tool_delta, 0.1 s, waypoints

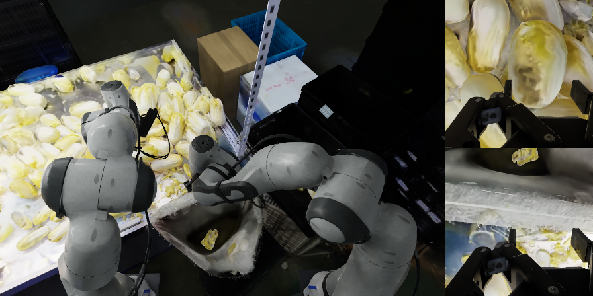R -89 1010 473, -9 99 5, -80 -4 -59, 66. L -366 968 657, 0 100 0, -24 0 -97, 71. Camera 1121, 0 84 55, 100 0 0

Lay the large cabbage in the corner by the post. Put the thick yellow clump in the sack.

R418477507498496474501 L499500500501501500499
